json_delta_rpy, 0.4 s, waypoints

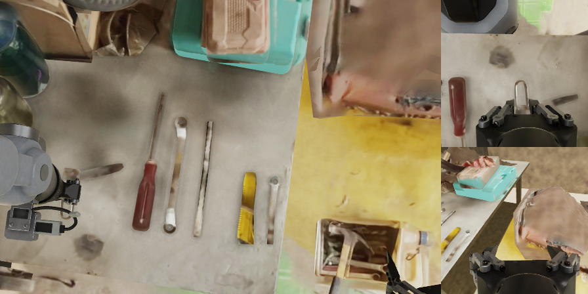R 303 -332 148, 79 20 -58, 25 -97 0, 90. L 339 260 55, 5 0 -100, -1 100 0, 25. Camera 175 -32 1165, 25 3 -97, 11 -99 0

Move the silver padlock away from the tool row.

{"left": {"position": {"x": 6.5, "y": 1.3, "z": 31.8}, "rotation": {"roll": 0.2, "pitch": 2.5, "yaw": 0.0}, "grip": 0.00}}
